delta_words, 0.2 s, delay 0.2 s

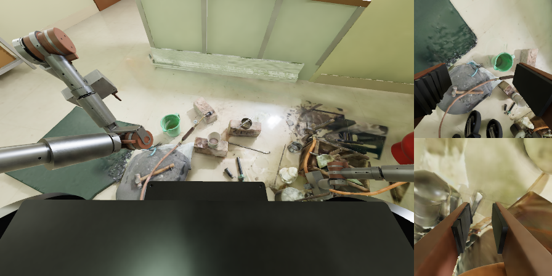R 647 879 140, 24 96 11, -14 -8 99, 24. L -440 465 437, 1 95 30, 78 -19 60, 72. Base. Camera 930, 0 88 48, 100 -1 0

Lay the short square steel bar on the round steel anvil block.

R down 2 near 2 tipaway 1 cw 11 tipleft 1 close 1 L right 0 tipaway 0
